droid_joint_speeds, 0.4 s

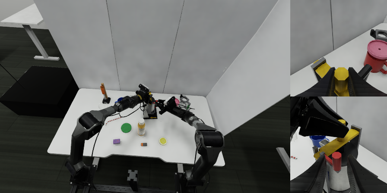R joints 7 104 -56 -71 -47 44, 433 -117 215, 59 77 -26, 79 -61 0, 26. L joints -36 118 -92 -4 5 6, 490 -52 219, 70 -54 -47, -61 -79 0, 16. Camera -116 -43 938, 63 3 -77, 8 -100 3

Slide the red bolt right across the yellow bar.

[0.02, 0.03, -0.02, 0.03, 0.01, -0.02, 0.74, 0.00, 0.00, 0.00, 0.00, 0.00, 0.00, 1.00]
